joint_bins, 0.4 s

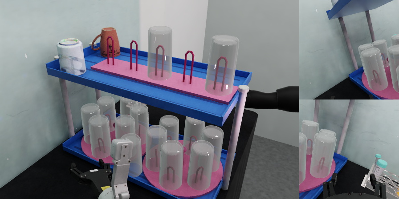R joints 11 34 -25 -82 20 -8 3, 596 -228 127, 94 33 -5, 33 -90 29, 72. L joints -11 37 26 -79 -23 -11 -7, 597 193 109, 89 -46 -6, -45 -84 -30, 72. Camera 165 589 631, 44 -75 -49, -86 -50 0

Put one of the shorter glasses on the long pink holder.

132 128 129 136 159 121 171 255 121 135 125 145 85 115 58 255
